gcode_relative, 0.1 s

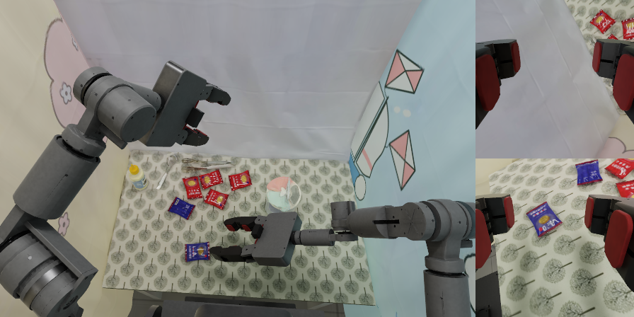R 337 79 133, 11 79 -60, 91 -32 -27, 106. L 574 115 535, 50 -29 -82, -65 50 -57, 106. Camera 37 11 1261, 49 3 -87, 6 -100 0

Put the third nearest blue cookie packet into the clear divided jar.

T1 G91 G1 X-1.8 Y3.1 Z-4.8 A0.5 B-0.1 C0.6 S105.7
